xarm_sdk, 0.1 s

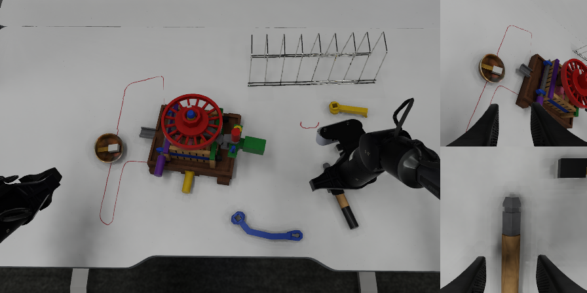R 290 -245 41, 11 4 -99, 32 -95 -1, 41. L 221 280 212, 74 -24 -63, 20 -82 55, 26. Camera -7 -10 853, 42 1 -91, 2 -100 -1
right.set_servo_cartesian([289.9, -244.7, 41.3, -179.7, -7.0, 18.5])
right.set_gripper_position(348)
left.set_servo_cartesian([221.0, 279.8, 212.4, 139.1, -33.7, 39.2])
left.set_gripper_position(216)

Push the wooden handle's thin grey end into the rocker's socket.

right.set_servo_cartesian([292.0, -243.6, 30.3, -179.3, -7.2, 18.4])
right.set_gripper_position(358)
left.set_servo_cartesian([221.0, 279.9, 212.4, 139.1, -33.7, 39.3])
left.set_gripper_position(210)
